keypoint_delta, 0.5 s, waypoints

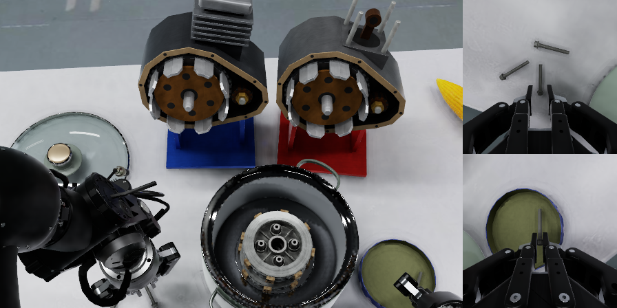R 296 865 198, 4 88 48, 73 30 -61, 10. L -138 847 208, -1 100 0, 87 0 50, 22. Camera 902, 0 89 46, 100 0 0

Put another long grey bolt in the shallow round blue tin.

R499491501489496509511505490 L499535501504501502496501498
